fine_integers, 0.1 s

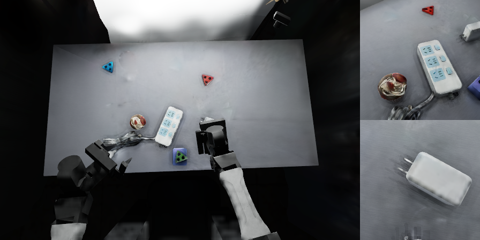R 468 -135 20, 45 8 -89, 18 -98 0, 70. L 429 203 168, 62 -53 -58, -64 -77 0, 74. Camera 437 -7 910, 15 0 -99, -1 -100 0
46753,-13468,1960,-29998,-2661,-7333,7011,42857,20339,16790,23853,-8696,12364,7386

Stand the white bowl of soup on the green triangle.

46939,-13397,2081,-29985,-2661,-7422,6986,42836,20356,16764,23856,-8683,12366,7371
